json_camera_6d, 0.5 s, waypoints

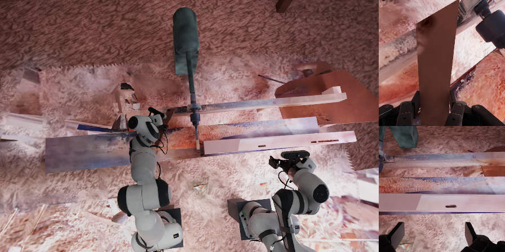R 469 160 1208, -9 -29 95, 100 -7 7, 90. L -171 -6 1542, 37 3 93, 83 43 -34, 46. Camera 1585, 6 -19 -98
{"right": {"position": [0.469, 0.160, 1.208], "rotation": [-0.045, -0.955, -0.294, 0.995, -0.069, 0.072], "gripper": 0.090}, "left": {"position": [-0.171, -0.006, 1.542], "rotation": [0.414, -0.900, -0.135, 0.833, 0.434, -0.343], "gripper": 0.046}}

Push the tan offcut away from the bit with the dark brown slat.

{"right": {"position": [0.469, 0.160, 1.208], "rotation": [-0.045, -0.955, -0.294, 0.995, -0.069, 0.072], "gripper": 0.090}, "left": {"position": [-0.175, -0.002, 1.538], "rotation": [0.414, -0.902, -0.122, 0.841, 0.431, -0.326], "gripper": 0.007}}
